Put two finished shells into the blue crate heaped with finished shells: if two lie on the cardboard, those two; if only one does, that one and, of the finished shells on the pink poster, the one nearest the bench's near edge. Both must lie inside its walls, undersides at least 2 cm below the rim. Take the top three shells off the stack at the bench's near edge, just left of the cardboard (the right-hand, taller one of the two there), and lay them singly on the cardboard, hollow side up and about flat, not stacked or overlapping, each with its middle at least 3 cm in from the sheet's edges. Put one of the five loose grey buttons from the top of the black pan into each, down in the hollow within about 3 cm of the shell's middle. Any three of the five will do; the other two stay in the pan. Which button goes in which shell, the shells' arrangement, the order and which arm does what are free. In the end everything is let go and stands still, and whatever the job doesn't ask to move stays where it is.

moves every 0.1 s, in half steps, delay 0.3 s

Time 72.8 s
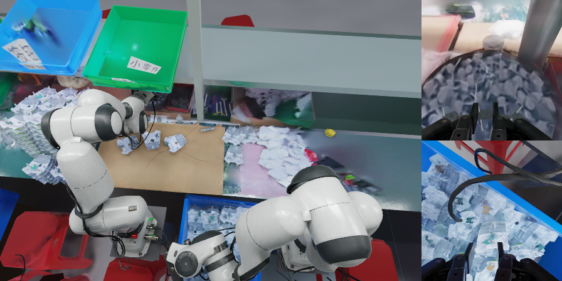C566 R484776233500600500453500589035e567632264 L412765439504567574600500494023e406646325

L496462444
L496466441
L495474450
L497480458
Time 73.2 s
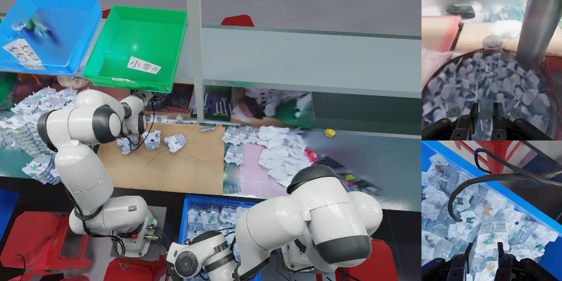C566 R484776233500600500453500589035e567632264 L413762436504568573600501494023e406643321

L499482474
L500484484
L502484492
L501482494
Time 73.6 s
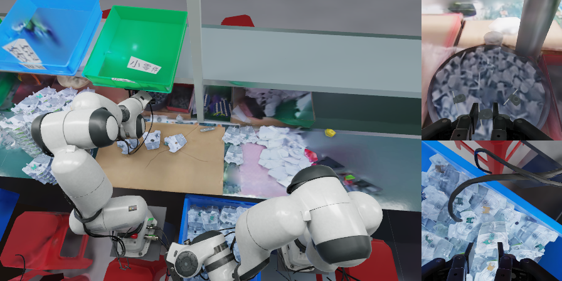C566 R484776233500600500453500589035e567632264 L412761430503569572600502494023e407639317

L503482495
L502482497
L500484496
L500488496
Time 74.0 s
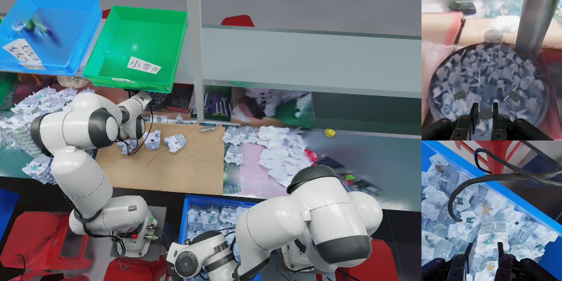C566 R484776233500600500453500589035e567632264 L412761429503569572600502494023e407639316

L502492497
L503496499
hold
hold
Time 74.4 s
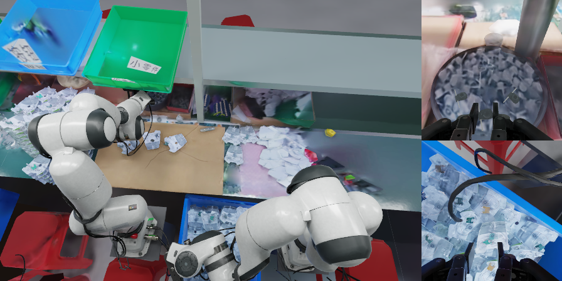C566 R484776233500600500453500589035e567632264 L411759428504568573600501494023e406638316

hold
hold
hold
L491502480494496499490
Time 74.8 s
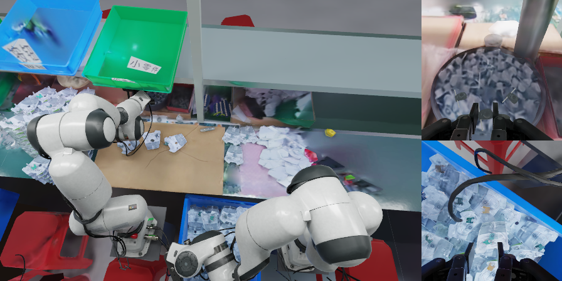C566 R484776233500600500453500589035e567632264 L412758428504568573600500494023e406638315

L482504461492494498490
L461504418485488498490
L446502381478484498490
L433504352473480498490
L426504339472478497490
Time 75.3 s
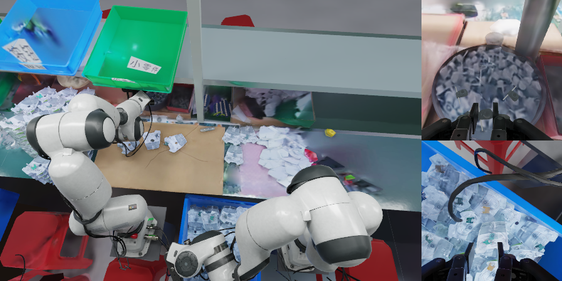C566 R484776233500600500453500589035e567632264 L411759426504569573600499496023e406637313

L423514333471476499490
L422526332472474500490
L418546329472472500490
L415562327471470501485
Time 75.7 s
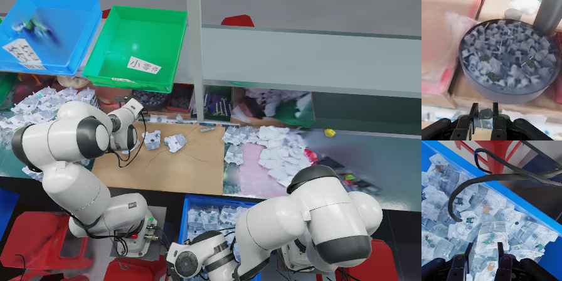C566 R484776233500600500453500589035e567632264 L402761407498577564600497506023e406631303

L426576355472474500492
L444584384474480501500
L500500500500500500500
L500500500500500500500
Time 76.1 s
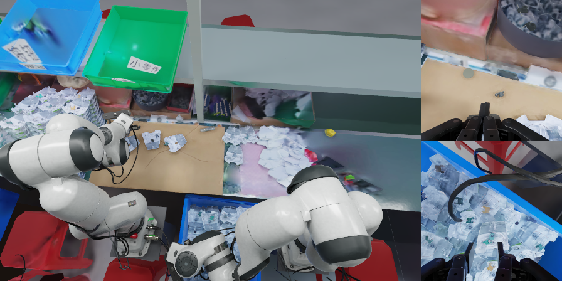C566 R484776233500600500453500589035e567632264 L390769382491585552598498520001e406627294

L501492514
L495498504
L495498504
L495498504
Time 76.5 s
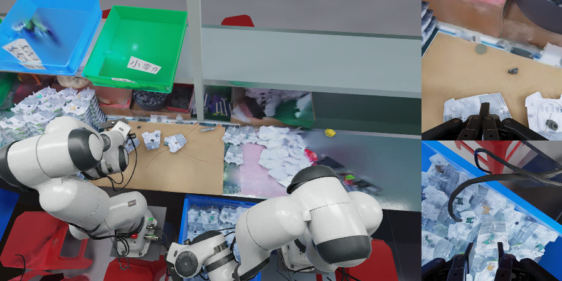C566 R484776233500600500453500589035e567632264 L388773374490587548597498525000e405627293

L497498505
L506498520502496501516
L516500535502492504516
L534508567506482506532
L556518597507480509519
L563532601507482509520
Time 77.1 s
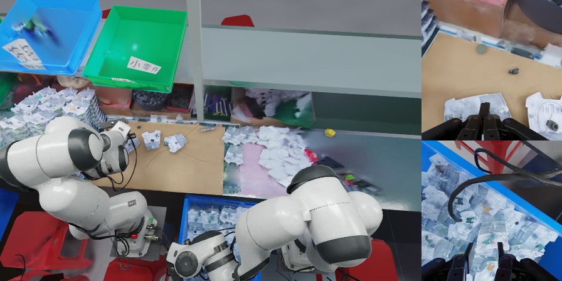C566 R484776233500600500453500589035e567632264 L388773374489587548596497526008e406627294

L557548595505486508507
L530552570502490508500
L502548548499492509500
L485536528499494509500
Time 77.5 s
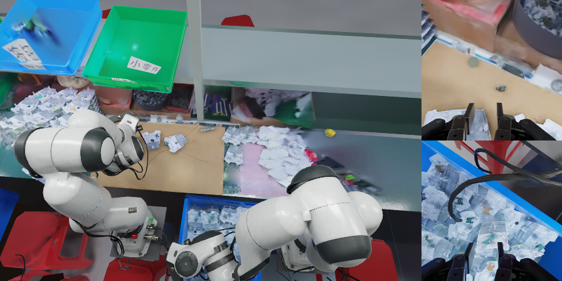C566 R484776233500600500453500589035e567632264 L396772384483585550593497537036e413629299

L481522519499498509500
L484514511498500508500
L489510507498500508500e519512516
L490510505498500508500
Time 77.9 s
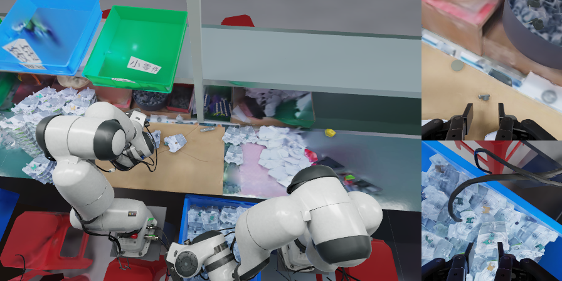C566 R484776233500600500453500589035e567632264 L400776391480584551591497541038e416634309

L492512505498500508500
L497512505497502505500
L498512503
L495510504
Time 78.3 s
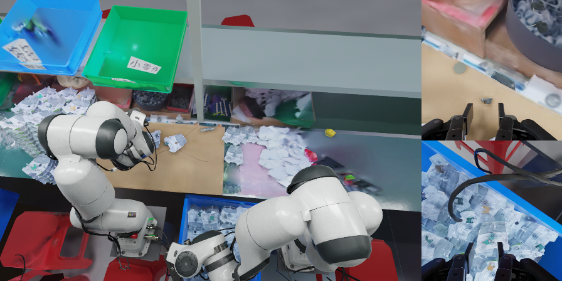C566 R484776233500600500453500589035e567632264 L398776391479584551591498542038e417634310

L495506501
hold
hold
L501496498
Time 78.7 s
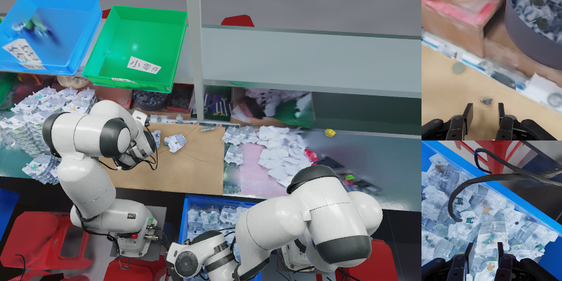C566 R484776233500600500453500589035e567632264 L398778392477584550591500541038e418636312

L501496498
L501496498
L501496498
L501496498
L501496498
L501496498
L501496498
L493512515500496500500
L487528529500492500500
L485538537500492500500
L485550537500494500500
L488552528
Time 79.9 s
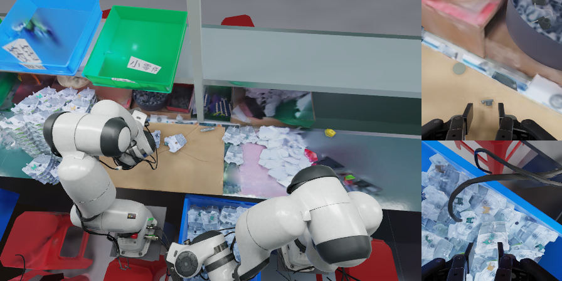C566 R484776233500600500453500589035e567632264 L397778393477584550591500542038e418636313

L490546520e507536546
L492534514e508528533
L496524511
L501516510
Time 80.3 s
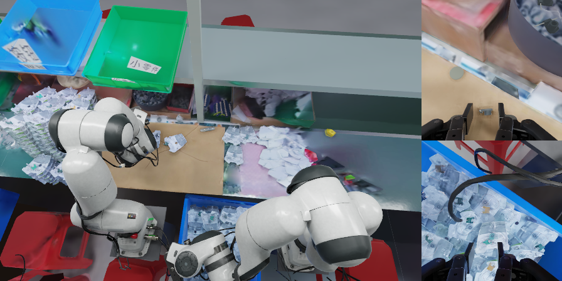C566 R484776233500600500453500589035e567632264 L396782396476584549590501543038e418639317

L505514508
L505516508
L503516507
L501516505501498498463
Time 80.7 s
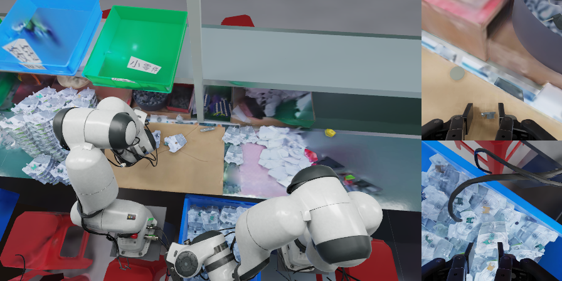C566 R484776233500600500453500589035e567632264 L395784397475584549590502544038e419641319

L501514505501498498463
L501514505501498498464
L501512505501498498481e515510509
L503496502501498498481e519496492
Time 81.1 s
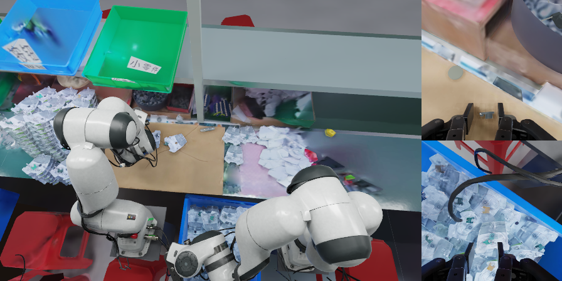C566 R484776233500600500453500589035e567632264 L395785397475584549590501544028e419642320

L503480495500498500481
L509462485
L513446478
L515440472496498495490
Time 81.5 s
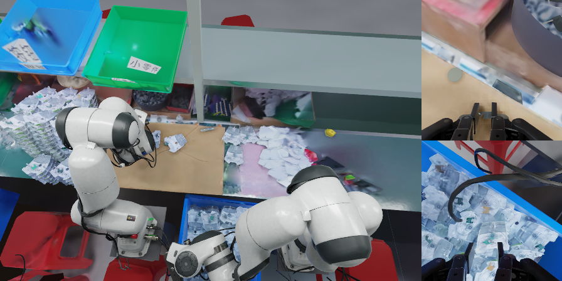C566 R484776233500600500453500589035e567632264 L395785398475583550590501544020e421642320

L513438466496502495490
L512448465494504494490
L507458465494504494490
L503472467493502496490
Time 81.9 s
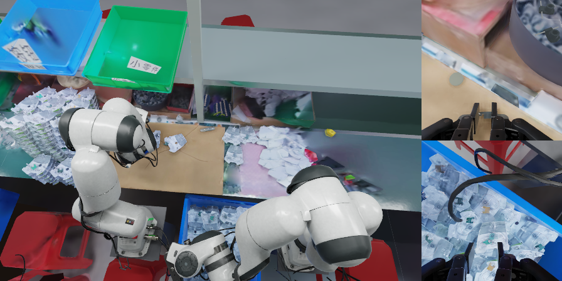C566 R484776233500600500453500589035e567632264 L396780399473582551589501546020e424640317

L503482472495502497490e499476462
L504488474495502497490
L504490477495502497490
L508492479496502495490
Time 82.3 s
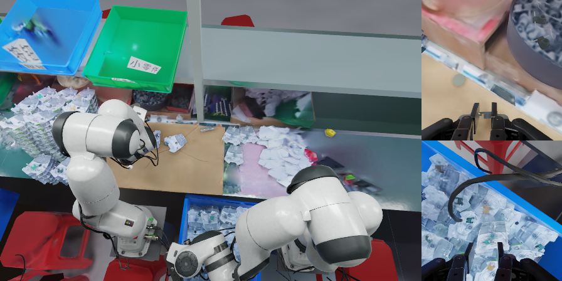C566 R484776233500600500453500589035e567632264 L396776397474582551589500545020e424636312

L508492479496502495490
L506490483496502495490
L505490487
L502490492
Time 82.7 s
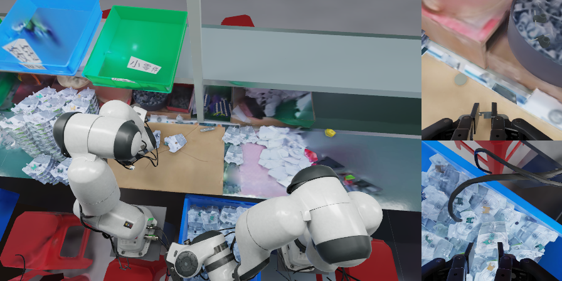C566 R484776233500600500453500589035e567632264 L396775396474582550589501545020e425636311

L499494497
hold
L498504503
L498504503
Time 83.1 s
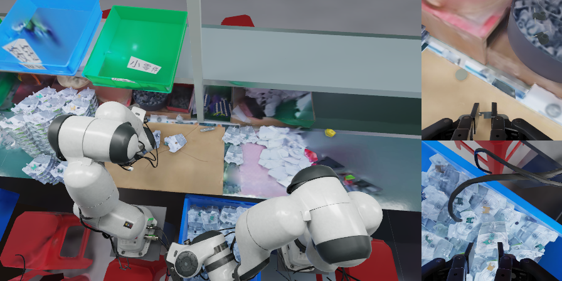C566 R484776233500600500453500589035e567632264 L397774394476584549589499545020e424634308

L498504503
L498504503
L498504503
L498504503
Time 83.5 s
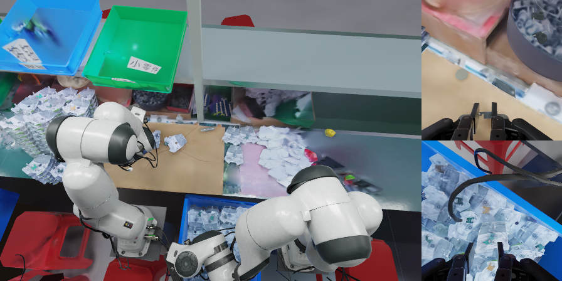C566 R484776233500600500453500589035e567632264 L397774394476584549590500544020e424633307

L498504503
L498504503
L497504505
L497504505
L492502490495502492490
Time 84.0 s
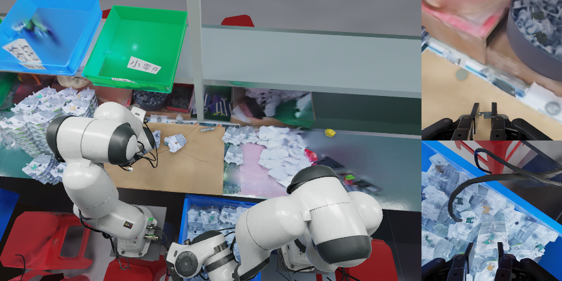C566 R484776233500600500453500589035e567632264 L397774394476584549590500544020e424633307

L486498477490504482490
L475492457477508472490
L469480439469510463490
L472468427461512465490
L475460425457516470490
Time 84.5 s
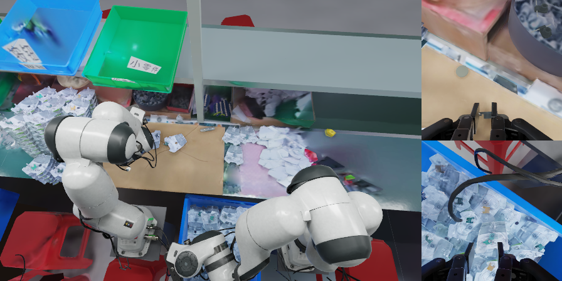C566 R484776233500600500453500589035e567632264 L396776392479587545590500543020e422633306

L474470419451510477490
L474482415446502481490
L479498429449496488490
L477510442452492494490
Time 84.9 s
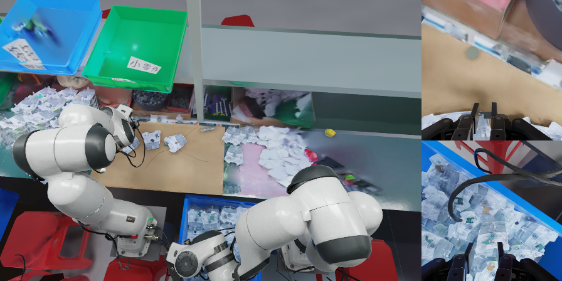C566 R484776233500600500453500589035e567632264 L390776383497597525593493537020e412628297

L475522452458492500490
L468534460461494502490
L469544474472494504490
L471548487480496506490
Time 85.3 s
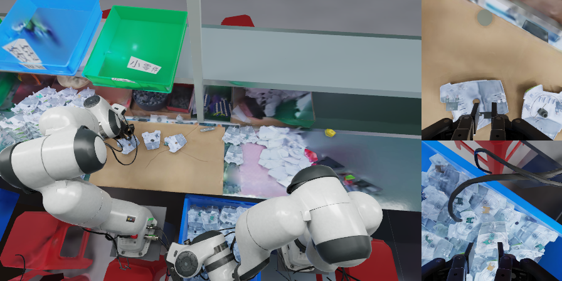C566 R484776233500600500453500589035e567632264 L389775372507600500592494538020e409626293

L477546496487496506490
L484542500492496505490
L489534503496496502490
L494530506
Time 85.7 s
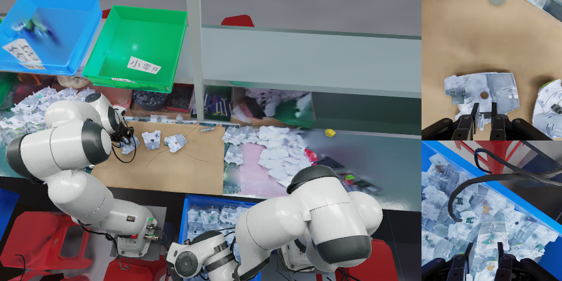C566 R484776233500600500453500589035e567632264 L387780368508599487592498539020e410629299

L494522506
L494516506
L491512507
L491508507
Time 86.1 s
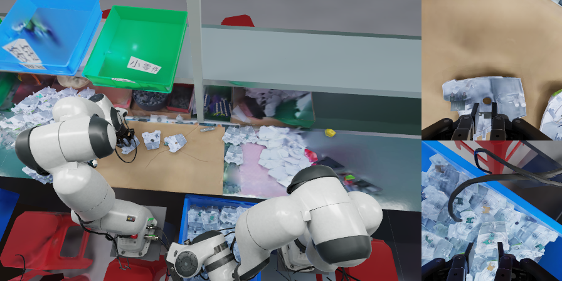C566 R484776233500600500453500589035e567632264 L386784368507598484591500541020e411631304

L491508507
L493506503
L495506501
hold
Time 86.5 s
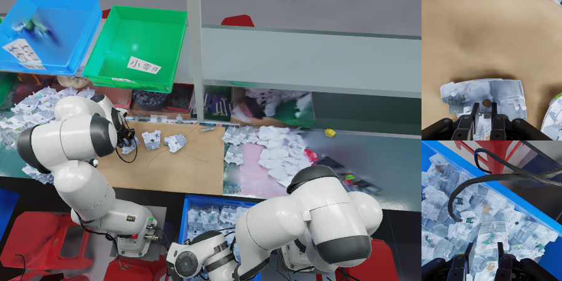C566 R484776233500600500453500589035e567632264 L386785368507599484591500541020e411631305

hold
hold
hold
L500500500499500502514
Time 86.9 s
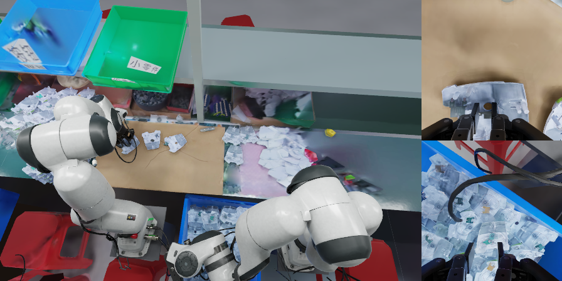C566 R484776233500600500453500589035e567632264 L385786368507599485591500541020e410632305

L500500500499500502513
L500498500499500502513
L500498500499500502505
L500476500
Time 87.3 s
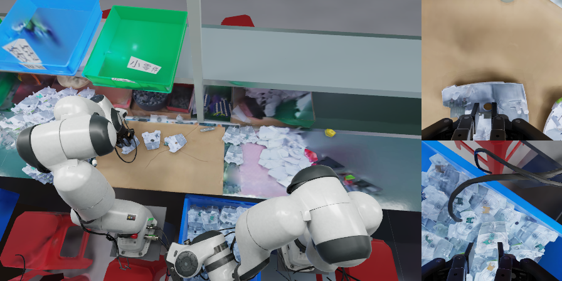C566 R484776233500600500453500589035e567632264 L385786368507599485591500541024e410632306

L501456498
L502426515510504503500
L504398528519508507500
L508404549532512512500
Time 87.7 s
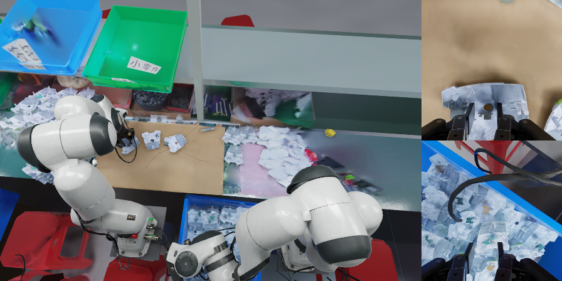C566 R484776233500600500453500589035e567632264 L385786369506599485591500541033e410632305

L512424566546514516500
L518454567551518519500
L520480563552518522500
L523486563552520522500
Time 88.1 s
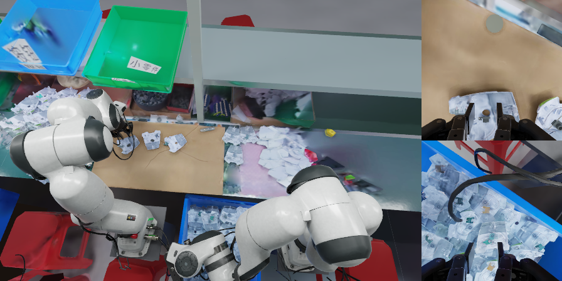C566 R484776233500600500453500589035e567632264 L384777378501600496594500535033e410629300

L525486567552520522500
L531476565551522517500
L535468563551524512500
L543452556550524502500
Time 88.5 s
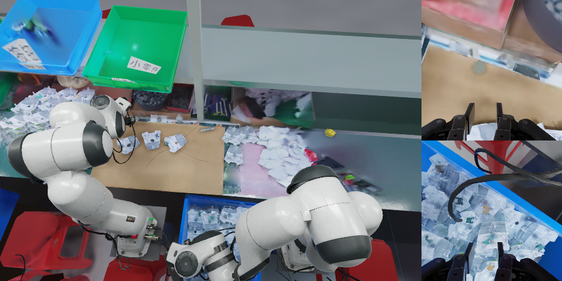C566 R484776233500600500453500589035e567632264 L385772391491596526597503524033e411628298

L548438548549526497500
L550434556545522492500
L551434566541520490500
L553458586531512491505
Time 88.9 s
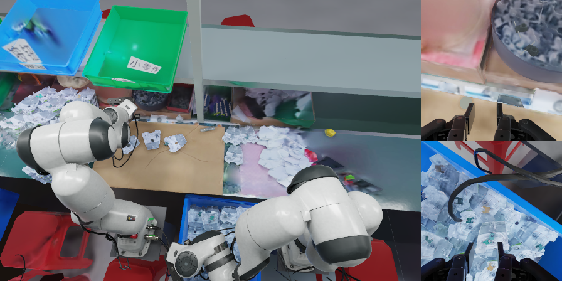C566 R484776233500600500453500589035e567632264 L390767403490584553599506511033e411631303

L551480605521504492505
L540496601513500494505
L527502591508498495500
L514502567506496494500
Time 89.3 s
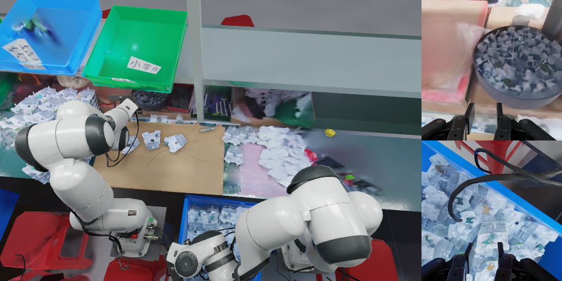C566 R484776233500600500453500589035e567632264 L396759413497572570600503501036e408633307

L505500545505496496500
L502496527503496495500
L503492514503496495500
L503490507503496495500
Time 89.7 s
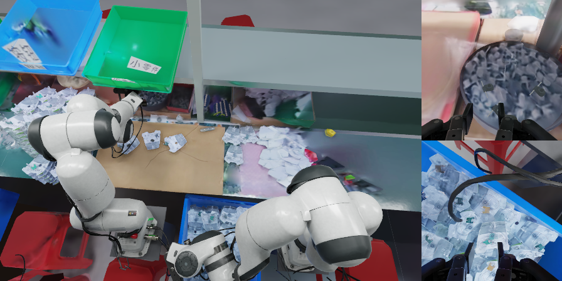C566 R484776233500600500453500589035e567632264 L400759425499569572600502500038e409637314

L505490503500496496500
L503490502500496496500
L503490502500496496500
L504492500
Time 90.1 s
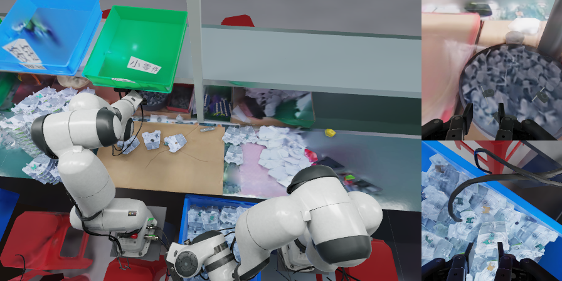C566 R484776233500600500453500589035e567632264 L400760428499568573600502500038e409639316

L504492500
L505494499
L504494498
L502496497
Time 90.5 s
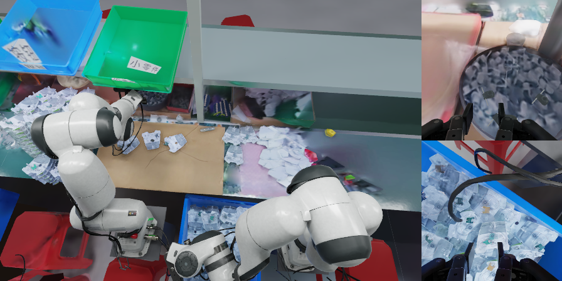C566 R484776233500600500453500589035e567632264 L400759428499568573600501501038e409639316

L499496497
L498496496
L498496496
L498498496
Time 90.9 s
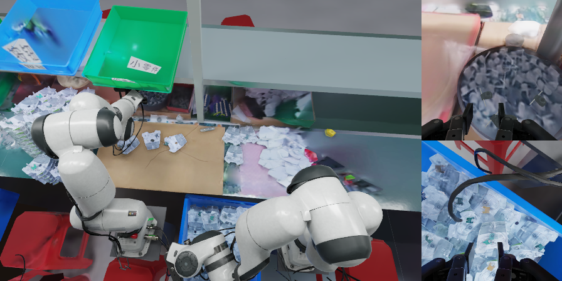C566 R484776233500600500454500589035e567632264 L401759428499568573600500501038e409639316

L498500496
L499502495
L499502495
L499502495
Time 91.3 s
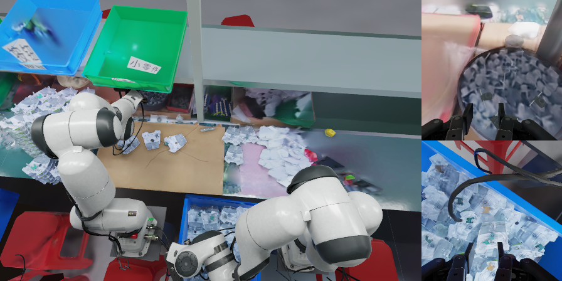C566 R484776233500600500454500589035e567632264 L401758429499568574600500501038e409638316

L499502495
L500508516
L502516536
L503524549
L502534559
L502540562
